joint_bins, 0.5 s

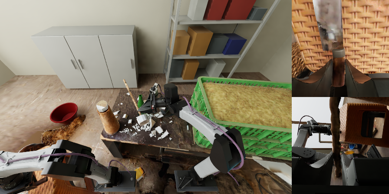R joints 27 88 73 -5 -58 60, 275 87 309, 7 98 -19, 19 -20 -96, 14. L joints 94 98 91 -67 -12 -26, -43 573 170, -22 27 -94, 84 53 -5, 20. Camera -106 49 802, 70 1 -71, 0 -100 -1

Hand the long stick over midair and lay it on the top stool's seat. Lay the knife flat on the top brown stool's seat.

128 127 126 132 129 130 0 128 126 120 134 128 127 0
